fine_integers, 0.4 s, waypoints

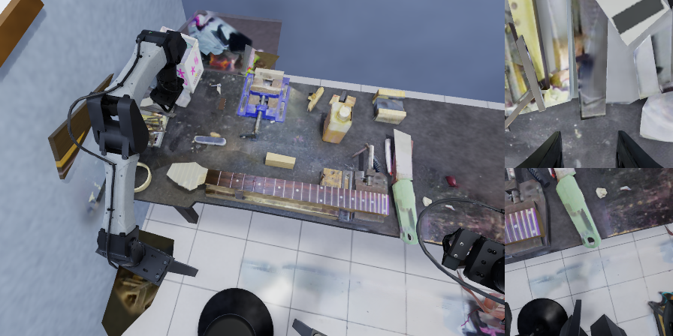R 276 -359 307, 49 -2 -87, 1 -100 2, 98. L 443 449 66, -10 19 -98, 99 13 -8, 36. Camera 60 -26 804, 36 17 -92, 42 -91 0
27642,-35853,30653,30190,168,7951,9813,44309,44879,6637,-19476,-21948,-1112,3616

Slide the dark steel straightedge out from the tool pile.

27645,-35853,30667,30186,168,7961,9820,44403,44919,5781,-19158,-21716,-1189,3598
